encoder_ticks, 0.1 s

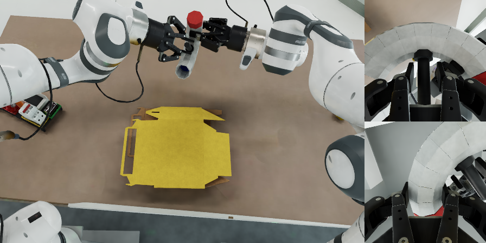R joints 8 22 9 -102 106 115 60, 661 -3 285, 22 98 -1, -96 22 15, 49. L joints 39 19 -75 -111 -43 148 -57, 599 13 271, 21 -79 -58, 82 -18 54, 35. Camera 8 1 965, 43 2 -90, 7 -100 2
2135,2293,2153,883,3249,3358,2731,49,2496,2261,1195,785,1557,3731,1399,35

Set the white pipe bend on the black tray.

2135,2293,2153,883,3249,3358,2731,9,2495,2258,1199,787,1564,3724,1388,0
